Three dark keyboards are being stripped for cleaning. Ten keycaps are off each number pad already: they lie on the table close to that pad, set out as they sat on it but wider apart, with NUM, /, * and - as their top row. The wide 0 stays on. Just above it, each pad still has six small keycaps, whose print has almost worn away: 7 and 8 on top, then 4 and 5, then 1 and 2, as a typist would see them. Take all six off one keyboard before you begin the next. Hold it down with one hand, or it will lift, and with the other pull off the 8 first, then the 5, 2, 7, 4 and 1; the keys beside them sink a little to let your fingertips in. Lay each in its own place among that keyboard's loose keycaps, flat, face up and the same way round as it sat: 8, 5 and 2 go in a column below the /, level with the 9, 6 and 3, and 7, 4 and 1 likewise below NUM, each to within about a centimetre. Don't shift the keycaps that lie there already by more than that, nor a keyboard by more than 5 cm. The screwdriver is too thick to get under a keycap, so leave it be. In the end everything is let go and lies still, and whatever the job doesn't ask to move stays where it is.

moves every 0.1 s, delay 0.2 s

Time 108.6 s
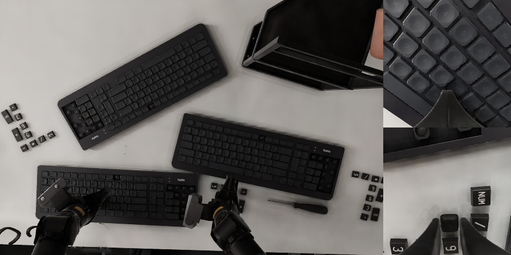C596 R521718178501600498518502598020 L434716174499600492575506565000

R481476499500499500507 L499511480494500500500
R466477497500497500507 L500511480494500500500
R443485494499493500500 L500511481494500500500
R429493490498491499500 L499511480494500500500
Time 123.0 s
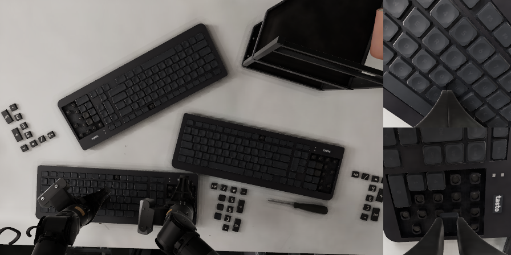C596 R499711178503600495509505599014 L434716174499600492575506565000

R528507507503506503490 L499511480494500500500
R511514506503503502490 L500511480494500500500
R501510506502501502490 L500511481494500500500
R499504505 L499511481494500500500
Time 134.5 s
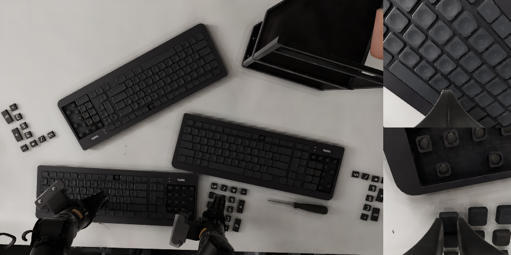C596 R514717166502600497519502598015 L435711173499599489576508565000

R499504500 L499495508501508499508
R499503500500500501514 L499491516501515498506
R501502499500500500509 L499489522501520498500
R501489498 L499488526501525498507
R501477498 L499490528500528498506
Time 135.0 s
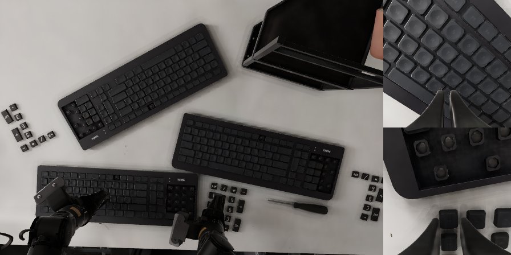C596 R513717167501600498519502598020 L434710176499600491580506560008

R497475508501503502495 L499492529500530498508
R493478517502507503495 L498493529500531498505
R487481534504512506493 L498495529500531498508
R483481545505516508495 L498496529500531499506
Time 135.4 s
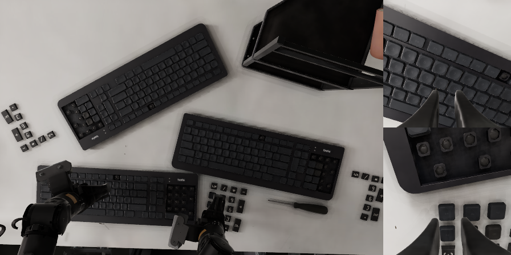C596 R513713168500600498520502598021 L435705187499600494595502530019

R479482557506519510493 L499499529500531499508
R477484563507520510495 L499500530500531499506
R475487567507520511495 L498502530500531499500
R474488569508519511500 L498503530500531499500
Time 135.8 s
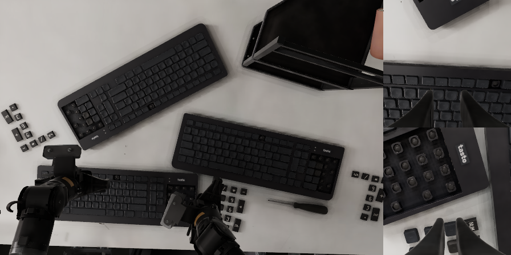C596 R507707184491599506536498593012 L434703197500600496600500496029

R473491571508518512492 L498506529500531500500
R472493571509517513495 L498507529500531500500
R472496572509516513500 L498509529500531500500
R472498572509516513500 L498510529500531500500
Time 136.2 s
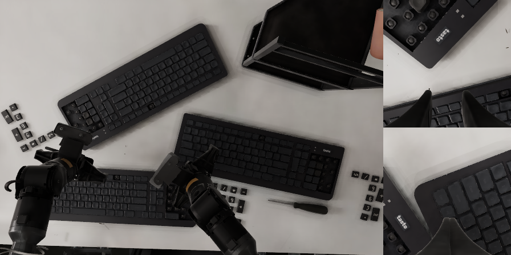C596 R500705205483597515554496584000 L434703206499600497594500466031

R472501572509515514500 L498512530500530500500
R472503572509515514500 L498514530500530500500
R474505566509513513500 L498515527500529500500
R476505560508511512500 L498515525500527500500
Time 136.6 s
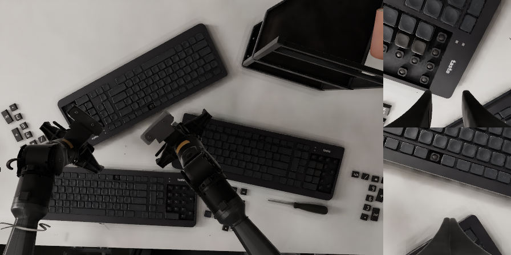C596 R490706232473591530569496572000 L434705218499600499574500433031

R481504544506508509500 L499514520500522501500
R486501533505506507500 L499512516500517501500
R492498518503504505500 L499509510500510500500
R496496508502502503500 L500506506500505500500
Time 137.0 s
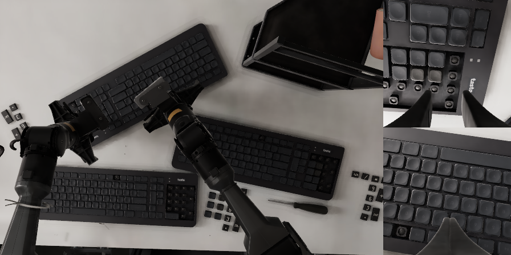C596 R483710250468585541577499563000 L434709225499600499552500415031

R498495504 L500505503
R498494503 L501505502
R498494503 L501505502
R498494503 L501504502
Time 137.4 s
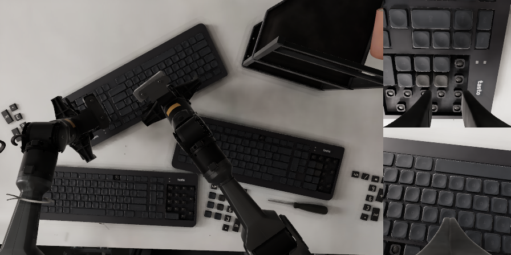C596 R482711253467584542579500562000 L433710226498600500548500412031

R498494503 L501503502
R498495502 L501502502
R499497501
hold
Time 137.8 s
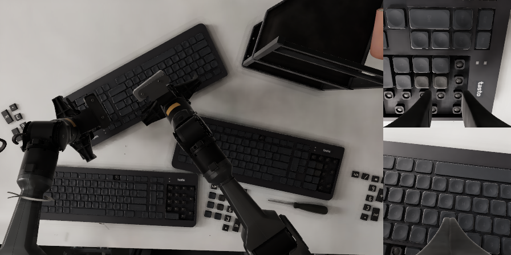C596 R482710253466584543579500561000 L433711226498600499547500412031

hold
hold
R502506503 L500504504
R504513505499501499500 L501508508501501500500
R504516504 L501511507
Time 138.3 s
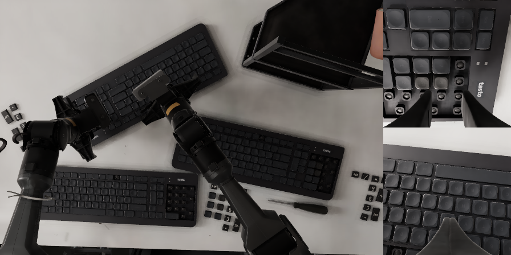C596 R482710254466583544579501561000 L433711227498600499547500412031

R503518502 L501511504
R507527494496500497500 L500512501
R511537486493500494500 L500513499
R518553477488500490500 L501511498
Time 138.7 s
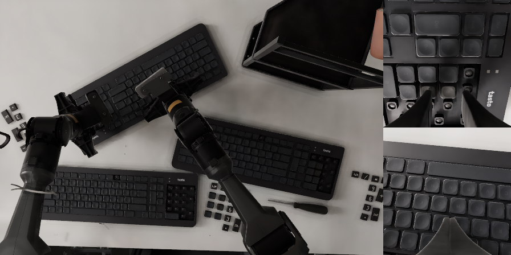C596 R483714255467584543580501560000 L433714229498600500547500412031

R524568469483500487500 L501508496
R532586459478500483500 L501506496
R539604450473500479500 L501506496
R537600452474500480500 L501506496
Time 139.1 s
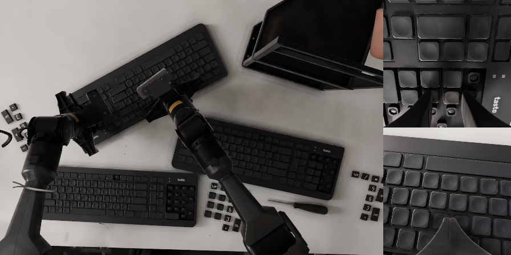C596 R483715255467584543580501560000 L433716229498600501547501411031

R537597453475500480500 L501506496
R537597453475500481500 L501506496
R537597453475500481500 L501505496
R537597453475500481500 L501505496
R537597453475500481500 L501506496
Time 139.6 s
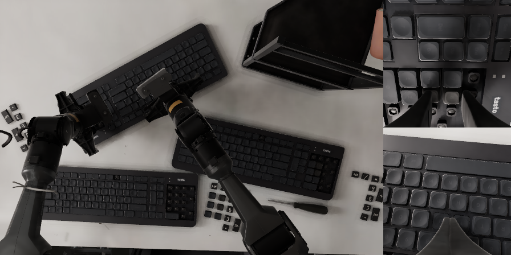C596 R483715255467584543580501560000 L433716229498600501547501411031

R537597453476500481500 L501505496
R537597453476500481500 L501505496
R538601450474500480500 L501503497499500500469
R540605448473500479500 L501500498500500500469
R542608446472500478500 L500501499500500500483
R543610444472500478500 L500501500501500500486
R543607445472500478500 L500501500501499500486
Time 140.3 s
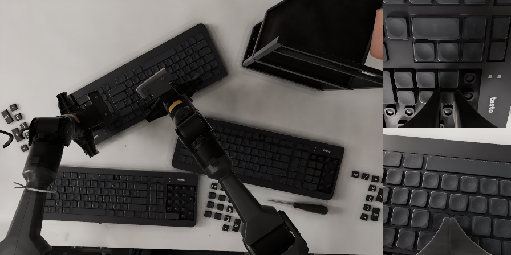C596 R483715255467584543580501560000 L434716229498600500546501411015

R543606445472500478500 L499501500501499500486
R543606445472500478500 L500497499500500500490
R543606445473500478500 L500493498499500499490
R543606445473500479500 L500483498
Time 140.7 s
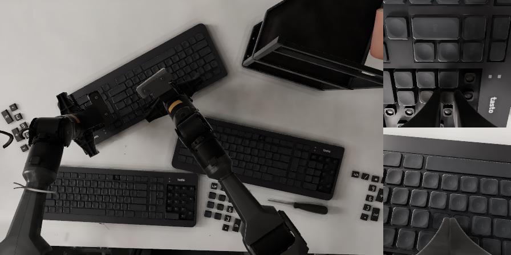C596 R483715255467584543580501560000 L434716229498600500546501411015

R543606445472500479500 L500473498
R543606445472500478500 L488475497
R543606445473500478500 L475478495
R543606445473500478500 L454486491
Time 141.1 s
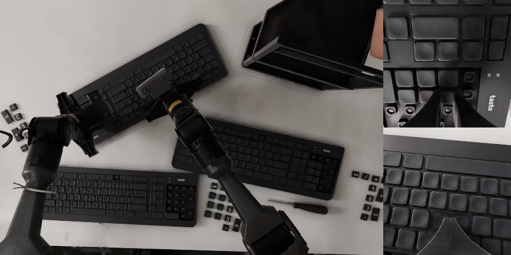C596 R483715255467584543580501560000 L434715229498600500546501411015

R543606445472500479500 L440494489500500499490
R543606445472500479500 L433496487
R543606445473500478500 L431495487500501499490
R543606445473500478500 L442498489
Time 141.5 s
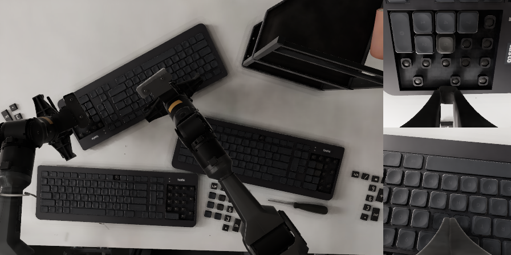C596 R483715255467584543580501560000 L418712227499600499545500411015

R543606445472500479500 L453501492
R543606445472500479500 L474508495
R543606445473500478500 L489514498
R543606445473499478500 L497510501
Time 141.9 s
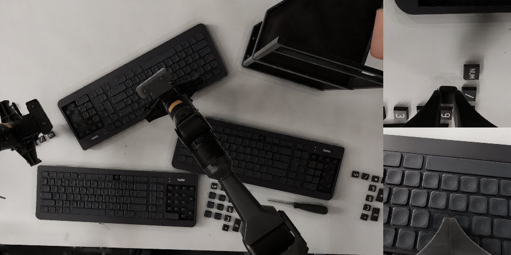C596 R483715255467584543580501560000 L399713223500600499545499411015

R543606445472500479500 L500505501
R543606445473500478500
R543606445473500478500 L501498499
R543606445472500479500 L501498499
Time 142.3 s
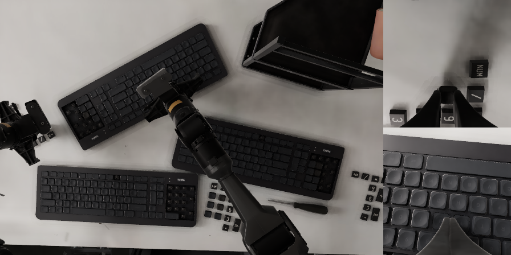C596 R483715255467584543580501560000 L398716223500600499544499410015

R543606445472500479500 L501498499
R543606445473499478500 L501498499
R543606445473499478500 L500498499
R543606445473500479500 L499498499
R543606445472500478500 L499498500
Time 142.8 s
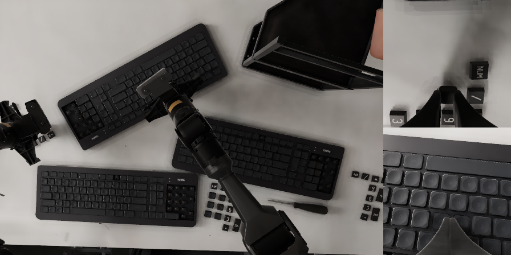C596 R483715255467584543580501560000 L398716223500600499545499410015

R543606445472500478500
R543606445473500478500
R543606445473500479500
R543606445473500479500 L499501499499499500504
R543606445473500478500 L498503498499498500500
R543606445472500478500 L498502498500498500514
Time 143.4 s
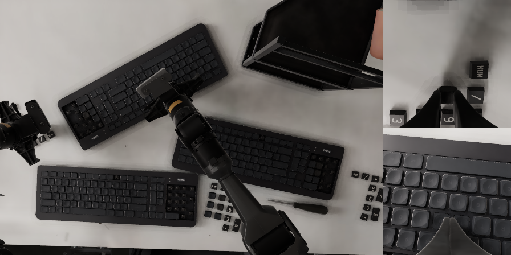C596 R483715255467584543580501560000 L398716223501600499545499411015

R543606445472500478500 L499501498500498500509
R543606445472500478500 L501494499
R543606445473500479500 L503486501
R543606445473500479500 L514483505500499501507
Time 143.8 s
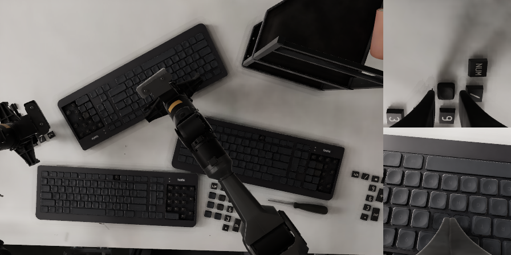C596 R483715255467584543580501560000 L397717222501600499545498411024

R543606445472500478500 L527483509500500500507
R543606445472500478500 L545488515
R543606445473500478500 L558492519
R543606445473500479500 L565495521
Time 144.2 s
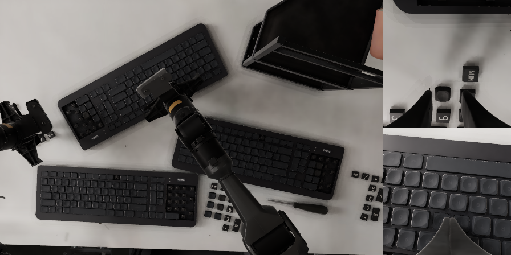C596 R483715255467584543580501560000 L401713223501600499547499412030

R543606445472500479500 L567495522501500501500
R543606445472500478500 L556500519
R543606445473499478500 L545506515
R543606445473500478500 L525512508
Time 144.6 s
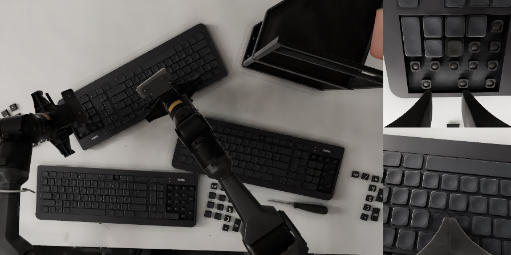C596 R483715255467584543580501560000 L424711230501600500545500411030

R543606445473500479500 L510514503
R543606445472500479500 L501515501
R543606445472500478500 L499516501
R543606445473500478500 L499513501
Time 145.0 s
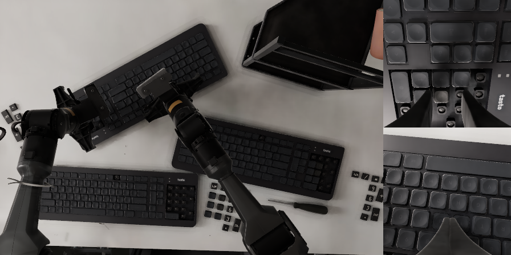C596 R483715255467584543580501560000 L433714232501600499546499411030

R543606445473500479500 L500510500
R543606445472500479500 L500508500
R543606445472500478500 L500508500
R543606445473499478500 L499508500
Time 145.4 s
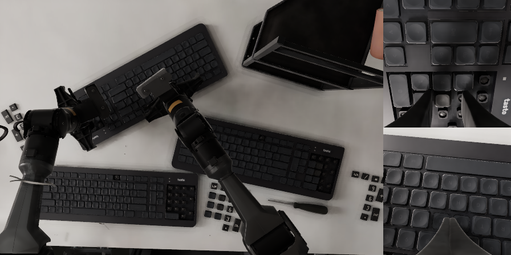C596 R483715255467584543580501560000 L433715232500600500546499411030

R543606445472500478500 L499507500
R543606445472500478500 L499507500
R543606445473500478500 L499507500
R543606445473500479500 L499506500
R543606445472500479500 L500506500
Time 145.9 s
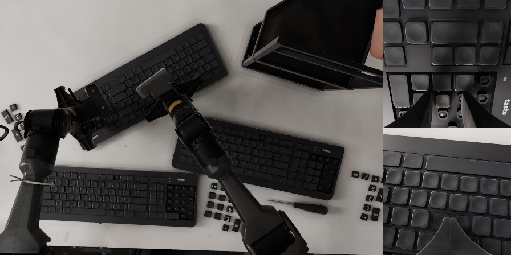C596 R483715255467584543580501560000 L433716232500600500546500411030

R543606445473500478500 L500506500
R543606445473500478500 L500497500
R543606445472500479500 L500489500
R543606445472500479500 L494490500
R543606445473499478500 L489491502
R543606445473499478500 L491496502
R543606445473500479500 L493501501
R543606445472500479500 L497506500
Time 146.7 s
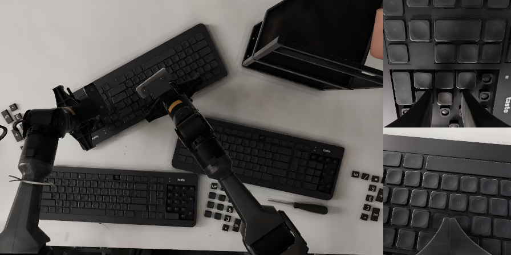C596 R483715255467584543580501560000 L432715233500600500546500411030

R543606445472500478500 L498509500
R543606445473499478500 L498507499
R543606445473500479500 L498507499
R543606445472500478500 L498507499
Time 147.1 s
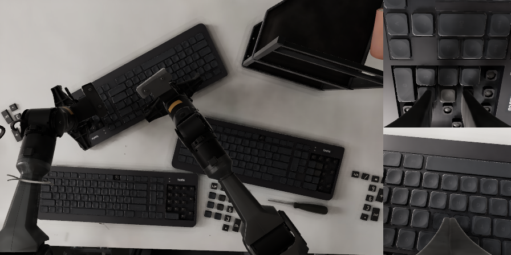C596 R483715255467584543580501560000 L431716233500600500547500412030

R543606445472500478500 L498507499
R543606445472500478500 L498507499
R543606445473500479500 L498506499
R543606445473500479500 L498506499
R543606445473500478500 L498507499
R543606445472500478500 L499503499500500500470
R543606445472500479500 L500499500500500500469
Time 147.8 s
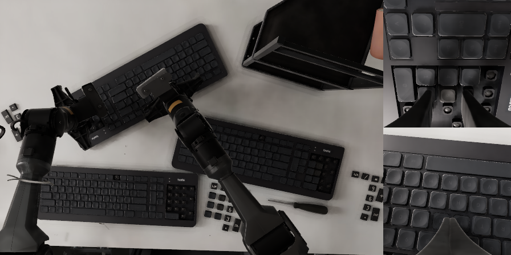C596 R483715255467584543580501560000 L431716233500600500547500412030

R543606445472500478500 L501501498499500500484
R543606445473500478500 L500501499499501500486
R543606445473500479500 L500500499499501500486
R543606445472500479500 L500500499499501500486
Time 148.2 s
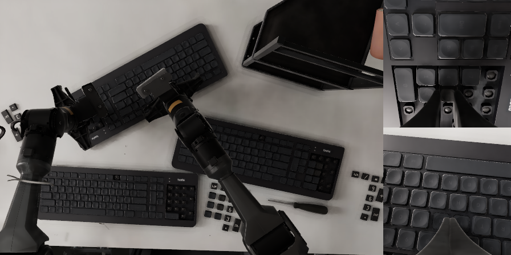C596 R483715255467584543580501560000 L431716233500600500547500411015

R543606445472500478500 L500496499
R543606445473499478500 L500492499
R543606445473500478500 L500482499
R543606445472500478500 L500472500
R543606445472500479500 L487474498
R543606445472500479500 L473477496
R543606445473499478500 L452486493
R543606445473499478500 L438492492
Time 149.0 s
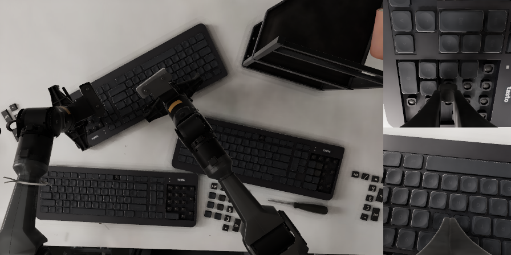C596 R483715255467584543580501560000 L429712232500600499547499412015

R543606445472500479500 L431493491
R543606445472500479500 L429494490
R543606445473499478500 L441497492500501500490
R543606445473499478500 L453499494
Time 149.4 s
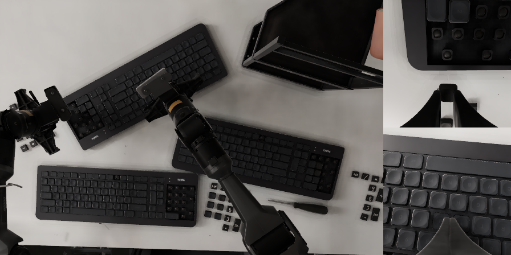C596 R483715255467584543580501560000 L409711230499600499547499412015

R543606445472500479500 L474507497
R543606445472500479500 L490515499
R543606445473499478500 L498510501
R543606445473499478500 L500503502
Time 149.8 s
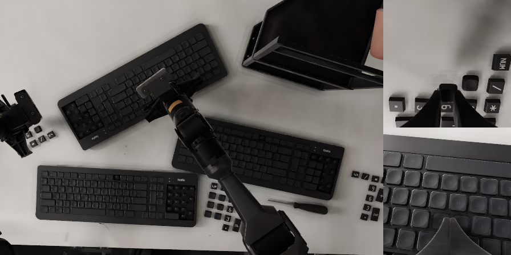C596 R483715255467584543580501560000 L394714228500600498547498412015

R543606445472500479500 L501498502
R543606445473500478500 L501496501
R543606445473500478500 L501496501
R543606445472500479500 L501496501
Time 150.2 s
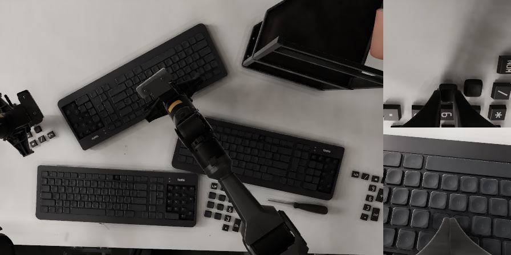C596 R483715255467584543580501560000 L394717228500600498547498412015

R543606445472500479500 L501496501
R543606445473499478500 L501497501
R543606445473499478500 L500497501
R543606445472500479500 L500497501
